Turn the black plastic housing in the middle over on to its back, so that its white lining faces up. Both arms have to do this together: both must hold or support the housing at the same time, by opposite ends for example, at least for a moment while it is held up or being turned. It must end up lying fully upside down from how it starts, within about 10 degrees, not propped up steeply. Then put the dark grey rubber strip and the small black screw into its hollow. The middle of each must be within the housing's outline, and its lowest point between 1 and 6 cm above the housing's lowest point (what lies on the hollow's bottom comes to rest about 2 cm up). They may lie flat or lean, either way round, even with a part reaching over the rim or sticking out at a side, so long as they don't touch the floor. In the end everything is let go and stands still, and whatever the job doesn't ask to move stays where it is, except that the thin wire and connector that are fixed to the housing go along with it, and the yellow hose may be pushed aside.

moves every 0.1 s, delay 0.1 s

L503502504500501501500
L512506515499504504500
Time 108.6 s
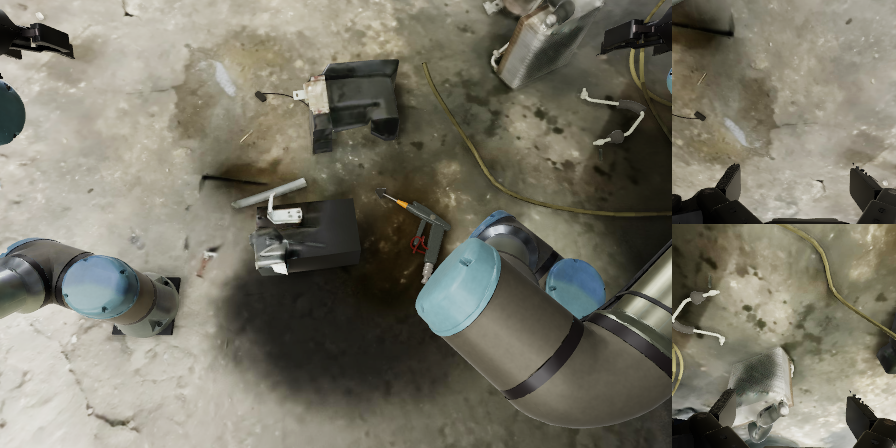C568 R623638388500587550400500499088 L369641386501587549400502497087

L526514530498508508500
L543523545497513512500
L560530554497518516500
L579538559498522520500
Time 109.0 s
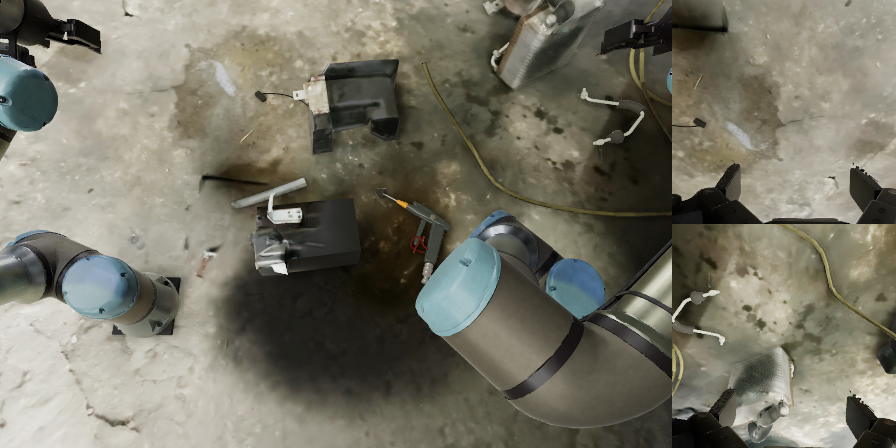C568 R623638388500587550400500499088 L382649400496589546401489512087

L598545557499525523500
L616552549501527525500
L630557536503529526500
L640561520505530526500
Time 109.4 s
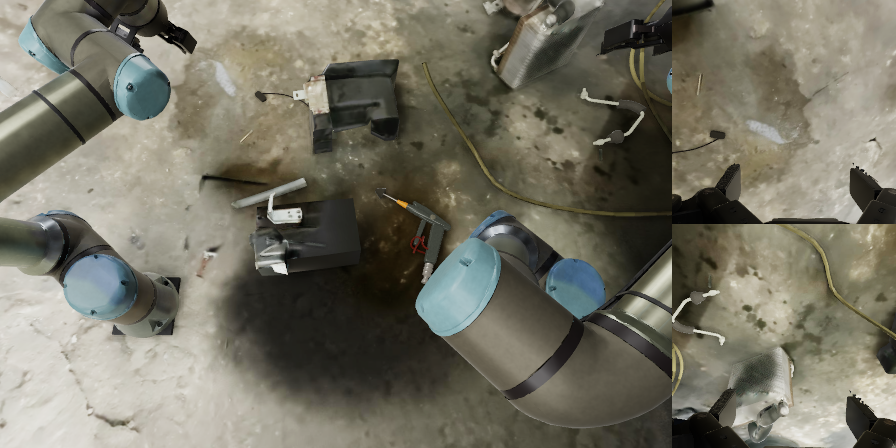C568 R623638388500587550400500499088 L421667420485586549418461542087

L643562502507531526500
L592540496505520516500
L589540484506520516500
L592543474508521516500
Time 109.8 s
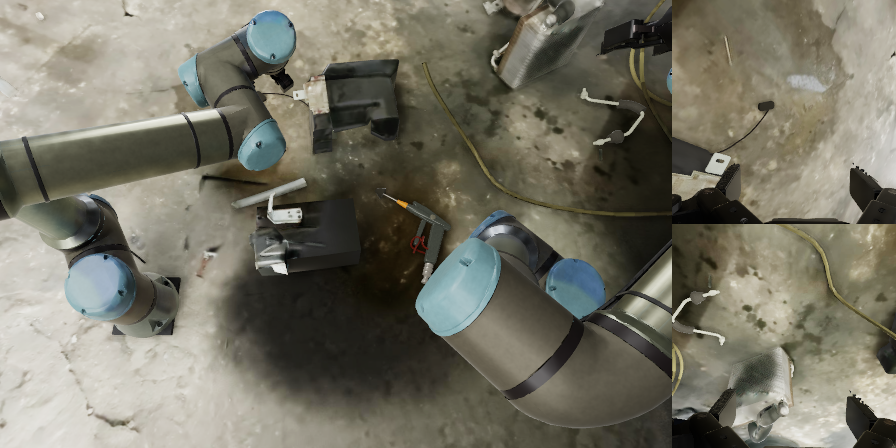C568 R623638388500587550400500499088 L459683421481578559445441559087

L621559457510528521500
L602552454510524517500
L582544454509520514500
L559532462508515510500
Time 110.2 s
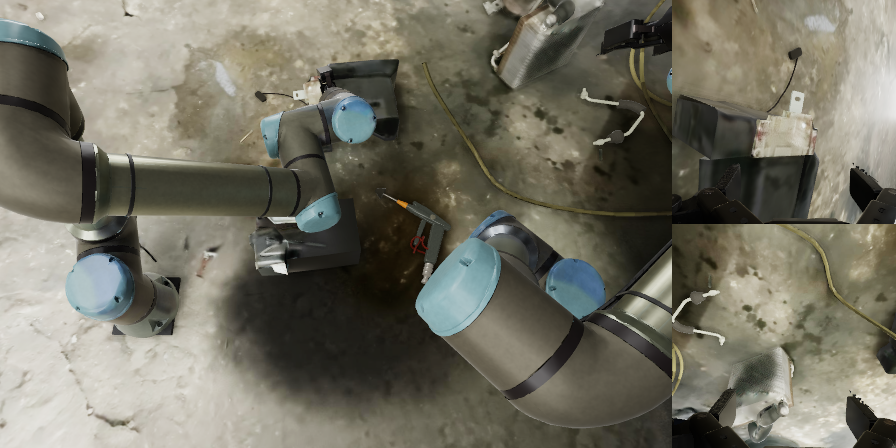C568 R623638388500587550400500499088 L499703406484566574481425563087

L536520474505510506500
L516509489502505502500
L505502497
hold
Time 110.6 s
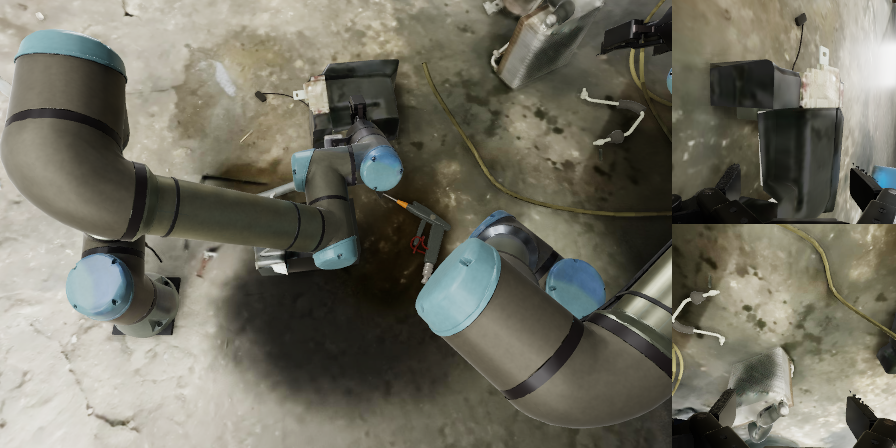C568 R623638388500587550400500499088 L508708399488562578490421561087

hold
hold
L499504504
L499507508
L498510511
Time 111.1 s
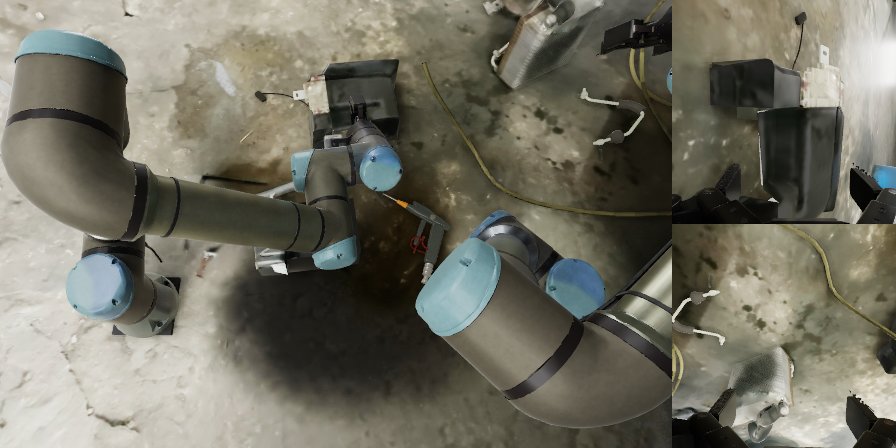C568 R623638388500587550400500499088 L508709400488562578490421561087

L498510511
L497510511500499501500
L497511512
L498510512
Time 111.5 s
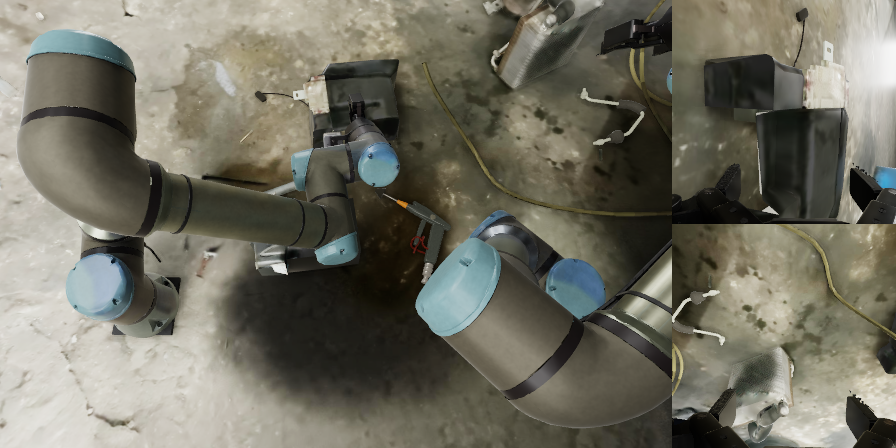C568 R623638388500587550400500499088 L507712404487562578490421561087

L499510512
L498509512
L498510512
L498509512
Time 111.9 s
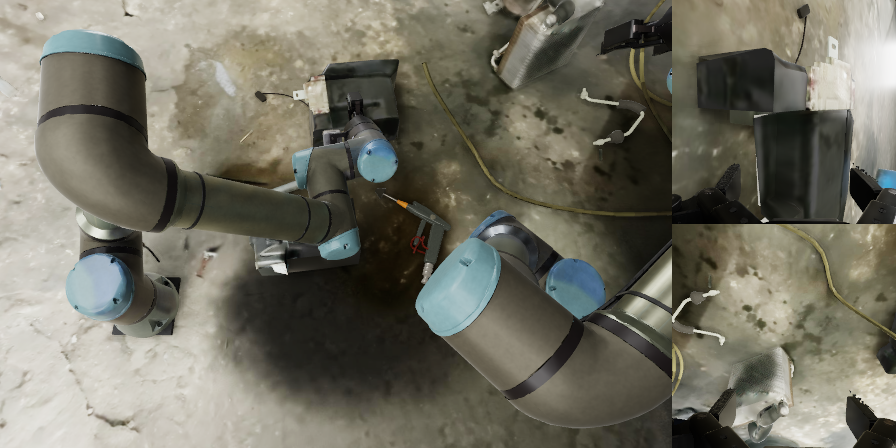C568 R623638388500587550400500499088 L506715408487562578490421561087

L498510511
L498509512
L498510512
L499508510
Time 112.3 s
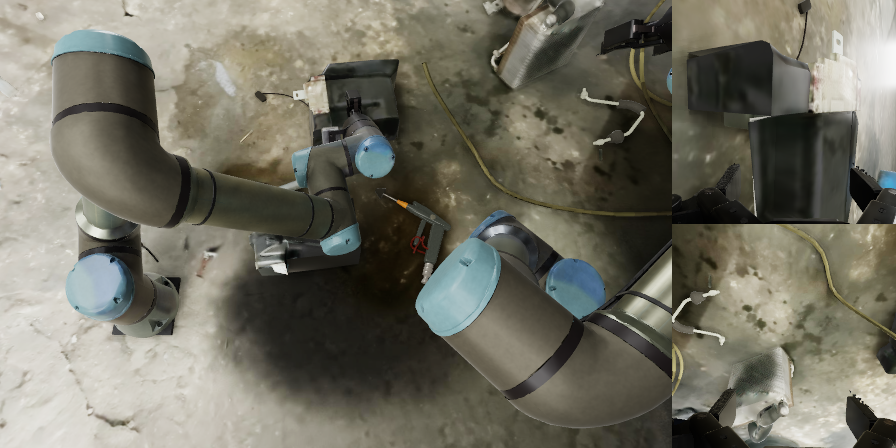C568 R623638388500587550400500499088 L506718412487562578491421561087

L499507508
L499505506500500500460
L499504505500500500460
L500502503500500500460
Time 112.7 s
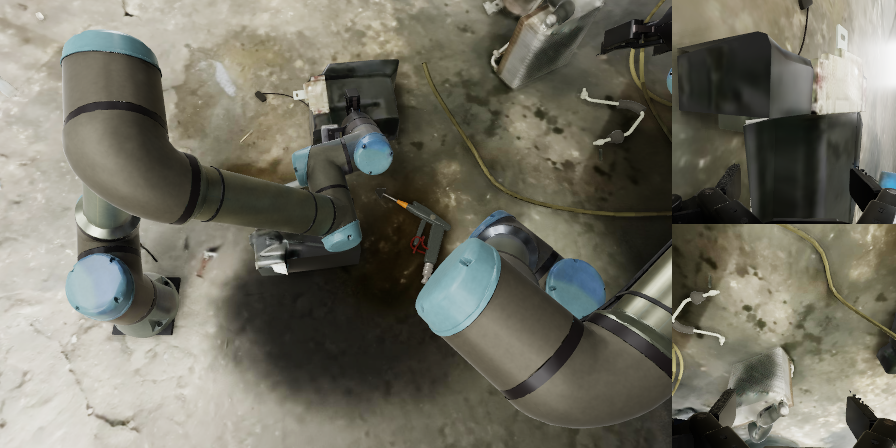C568 R623638388500587550400500499088 L505720415487562578491421561072

L500502501500500500460
L500501501500500500460
L500501500500499500460
L499501500500500500460
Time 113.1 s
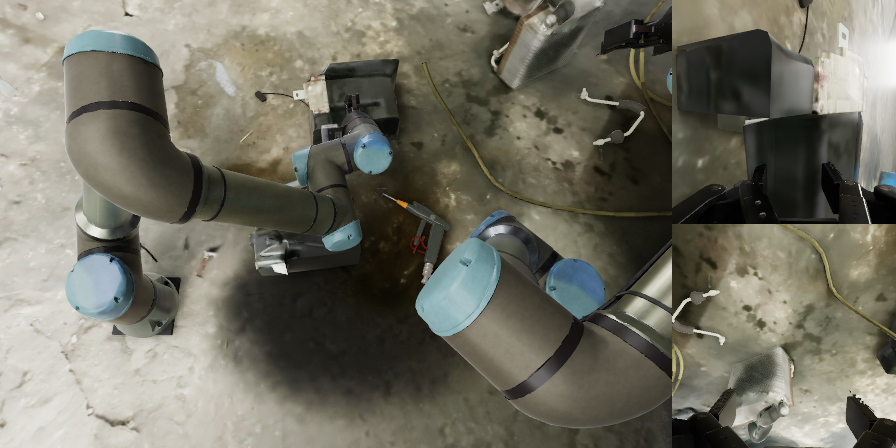C568 R623638388500587550400500499088 L505720415487562578490421561047

L499501500500500500460
L499496501
L499490502
L499485504
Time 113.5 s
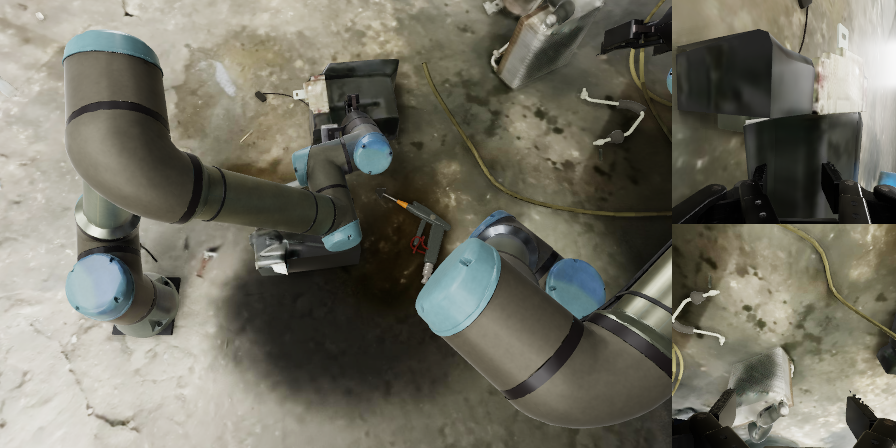C568 R623638388500587550400500499088 L505720415487561578491421561046

L500482504500500500460
L500482504500500500460
L500482504500500499460
L500483504500500499460
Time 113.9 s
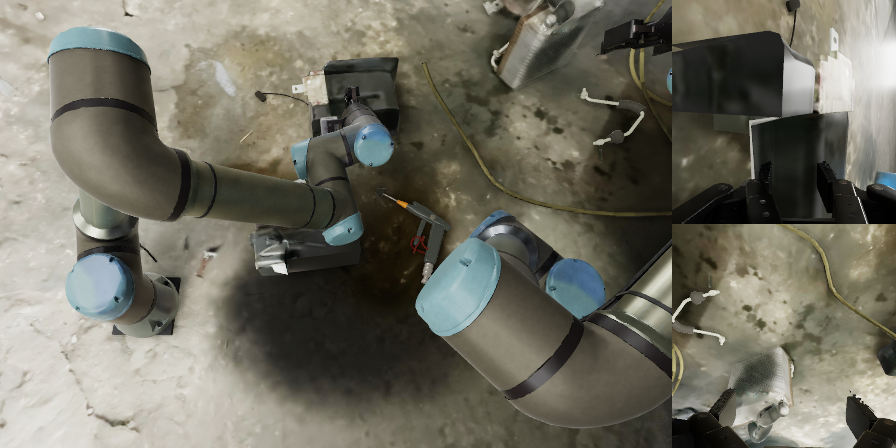C568 R623638388500587550400500499088 L505714417487561578491421561039

L500482504500500499461
L500482504500500500463
L500482504500500500465
L500483504500500500466
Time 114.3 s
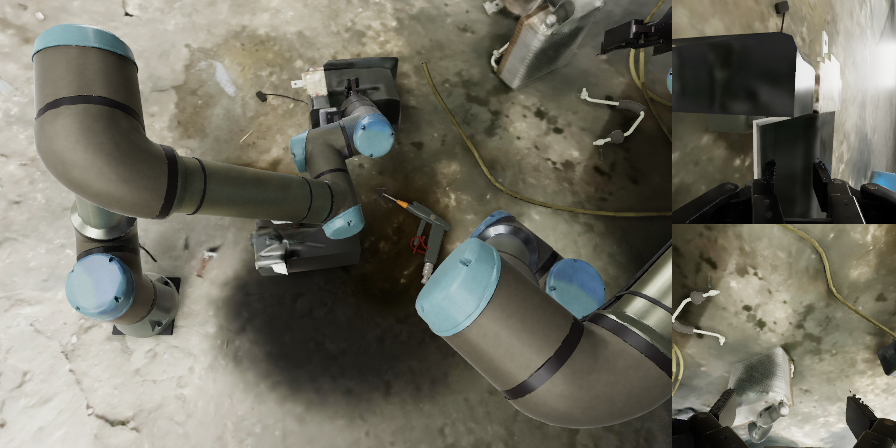C568 R623638388500587550400500499088 L505709418487562578490421561033

L500482504500500500468
L500482504500500499470
L500482504500500499471
L500482504500500499473
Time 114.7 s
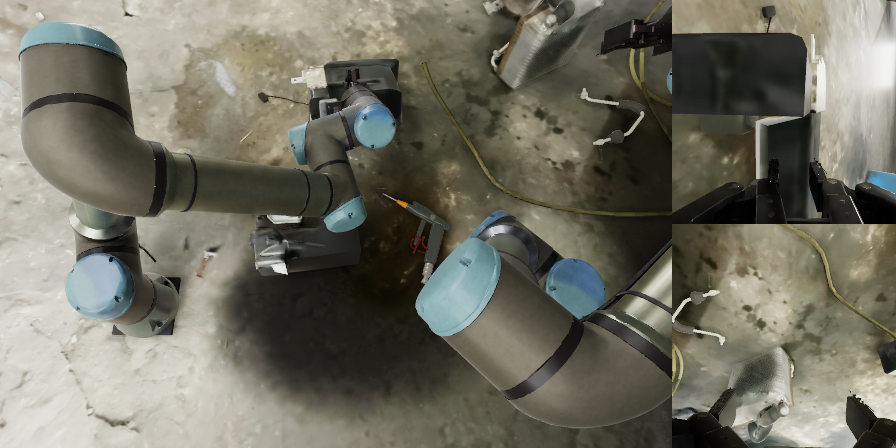C568 R623638388500587550400500499088 L504703419487562578490421561026

L499482504500500500474
L499482503496500499475
L499483503492500499477
L499483503485500497478
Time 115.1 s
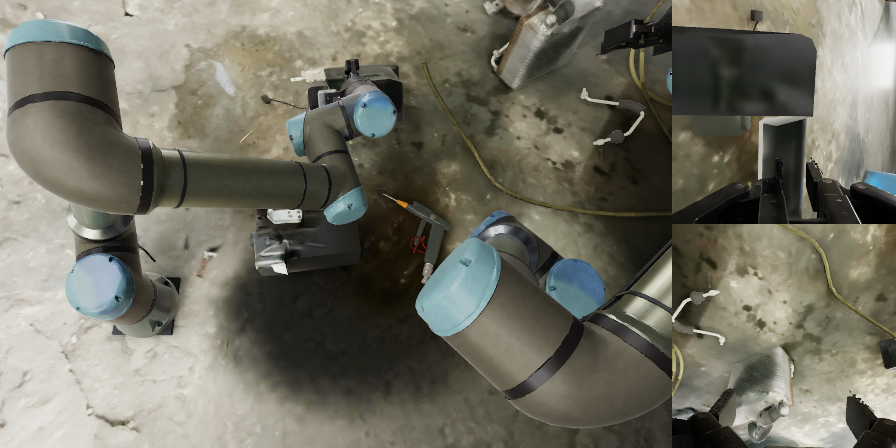C568 R623638388500587550400500499088 L504697420487565575490424565022

L498483503482500497478
L498486502479500496478
L499491500478500497490
L499494500478500496490
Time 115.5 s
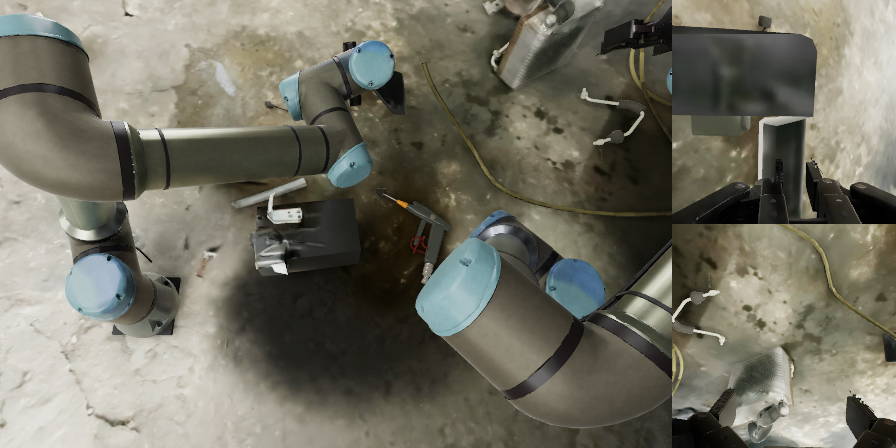C568 R623638388500587550400500499088 L503693421490582556487443581022

L499495500478500496490
L499496500478500496490
L500496500478500497490
L500496500478500497490
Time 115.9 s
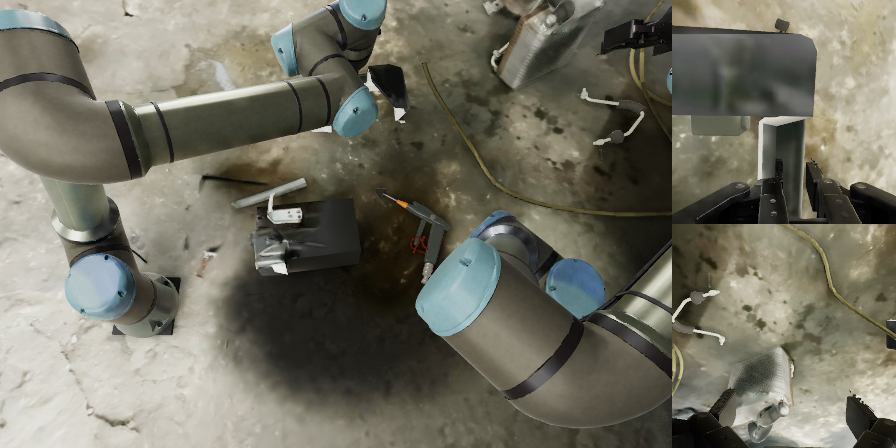C568 R623638388500587550400500499088 L503692421495595531485469594022

L500497500478500497490
L499496500478500496490
L499496500478500497490
L499496500478500497490
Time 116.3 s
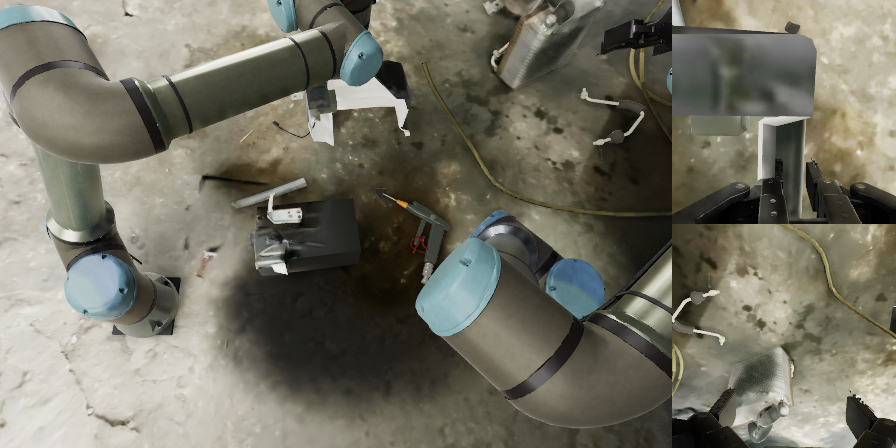C568 R623638388500587550400500499088 L503691420499600503484497599022

L500496500478500497490
L500496500478500496490
L500495500479500496490
L499496500480500497490
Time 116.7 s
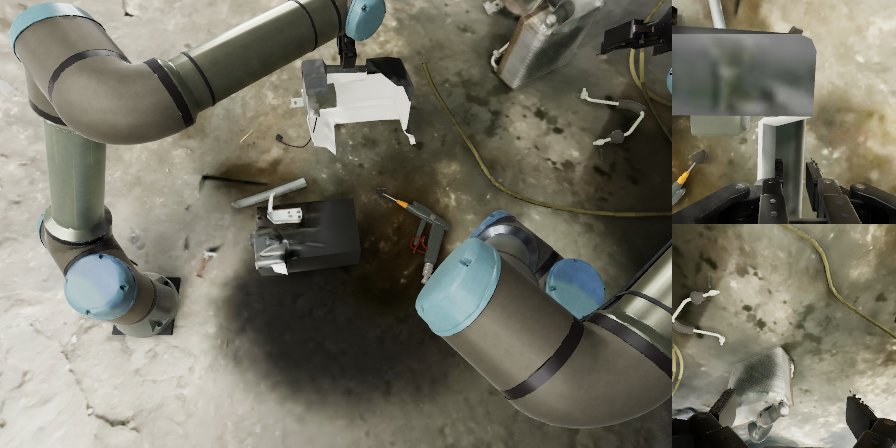C568 R623638388500587550400500499088 L502690420504597476484525596022

L499495500481500497490
L499496501484500498490
L499496501487500498490
L500498501493500499490
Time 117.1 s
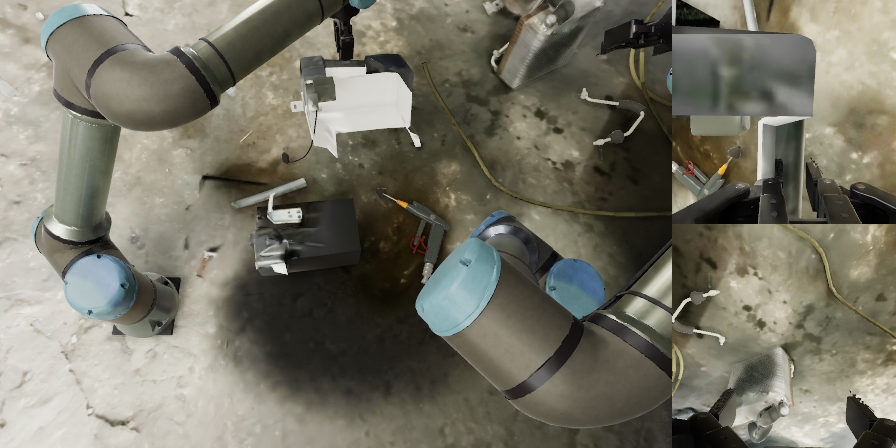C568 R623638388500587550400500499088 L502688420506590456485544588022

L500498501497500499490
hold
hold
R499501501
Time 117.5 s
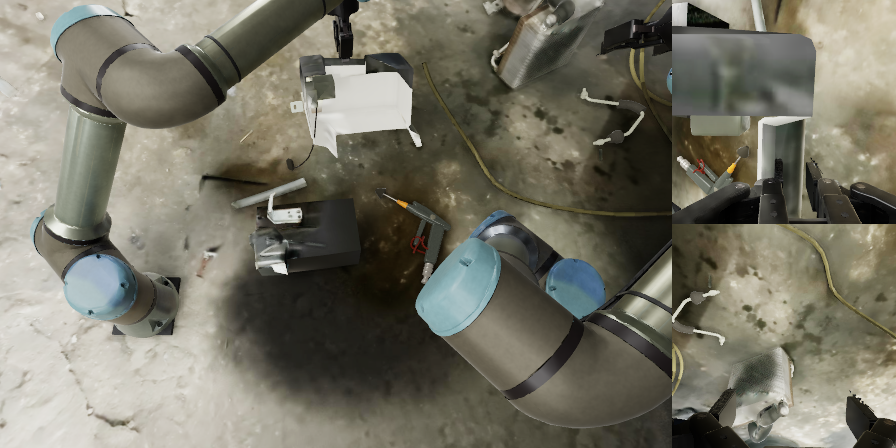C568 R623638388500587550400500499088 L502688420507588454486547587022

R495505505
R489511512499499500500
R481517518498497500500
R473522523497497499500
R464527526498497499500
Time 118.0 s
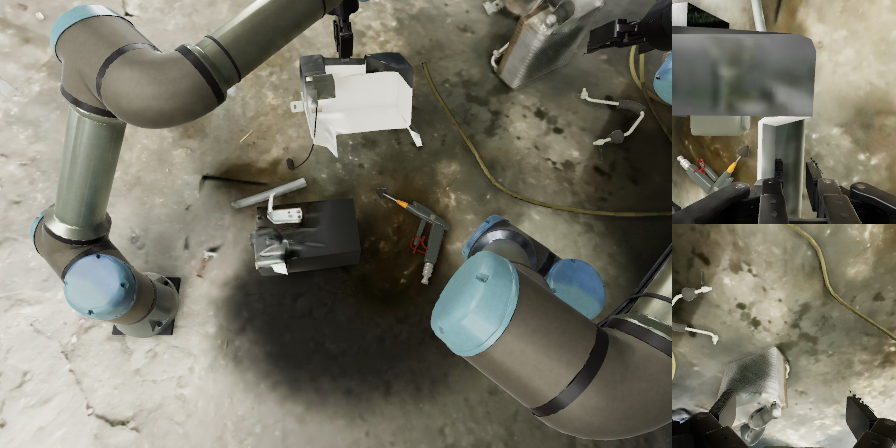C568 R617643393499588548400500497088 L502688420507588454486547587022

R454531529499497499500
R444533528500496499500
R434535526500496499500
R426536521501496499500
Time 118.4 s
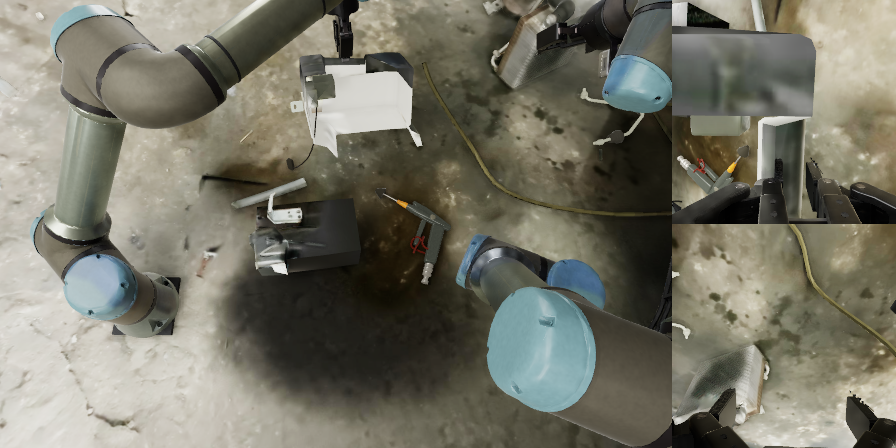C568 R598655403498588548400502492088 L502688420507588454486547587022

R421536515502496499500
R417535508504496499500
R417534500504497500500
R420532492505497501500
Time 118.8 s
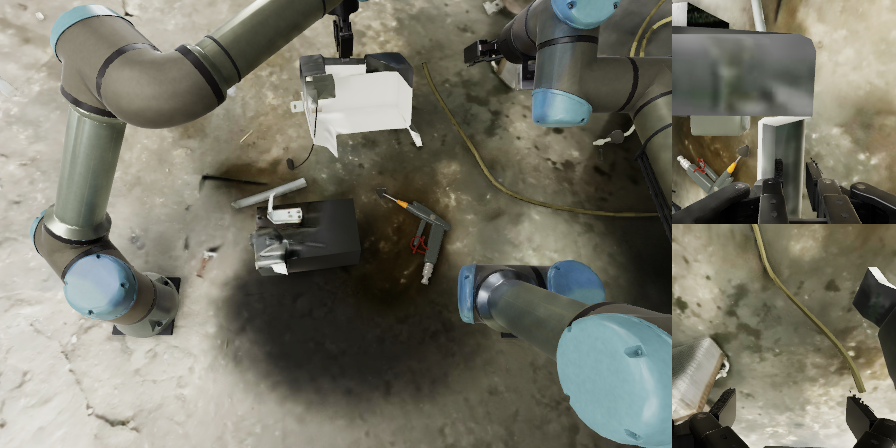C568 R569667406496586551401503488088 L502688420507588454486547587022

R426528486504497502500
R435524483504497503500
R446519482504498503500
R460515484503499502500
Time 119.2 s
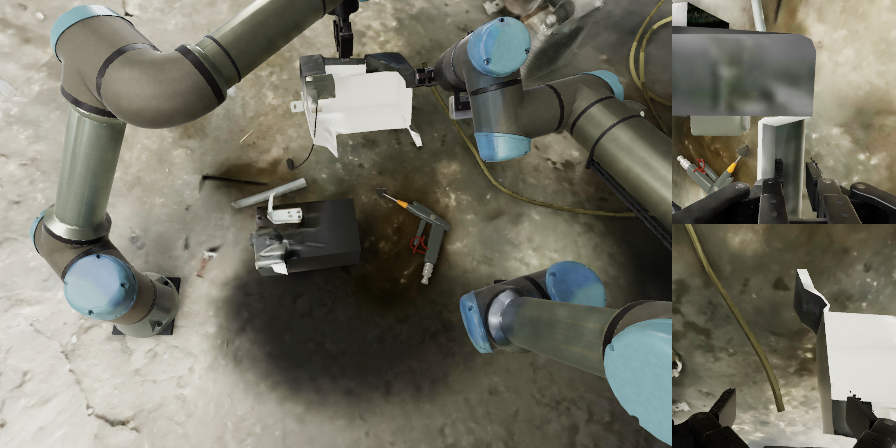C568 R544676400492583555401500484088 L502688420507588454486547587022

R475509489
R490504496
R498501499
hold
